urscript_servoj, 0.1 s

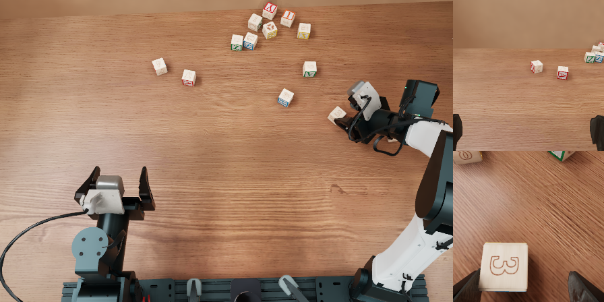R joints -17 113 57 -7 -40 -51, 418 -267 28, 52 50 -69, 70 -71 1, 61. L joints -2 0 3 -11 1 0, 237 246 165, 99 -3 -15, -3 -100 1, 93. Camera 27 40 901, 32 -1 -95, -2 -100 0
servoj([-0.2883, 1.9748, 1.0022, -0.1161, -0.7016, -0.8944]) # right
rq_move(89) # right
servoj([-0.0291, 0.0081, 0.0534, -0.1973, 0.0231, -0.0002]) # left
rq_move(0) # left

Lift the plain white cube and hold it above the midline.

servoj([-0.2718, 1.9727, 0.9777, -0.1192, -0.6817, -0.8740]) # right
rq_move(92) # right
